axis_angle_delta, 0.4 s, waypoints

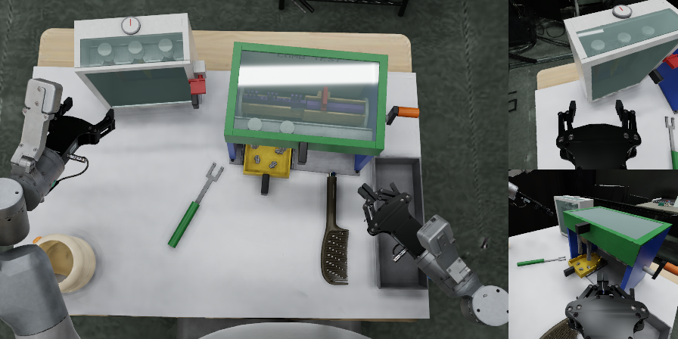R 331 -147 167, 73 67 -15, 68 -73 7, 2. L 468 331 172, 78 -21 -58, -27 -96 -1, 69. Camera 176 40 1036, 22 0 -98, 1 -100 0

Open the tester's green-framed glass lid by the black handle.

right position: -0.6 1.0 -0.3; rotation: 0.83 0.13 -0.54 4.3; gripper: 0.1
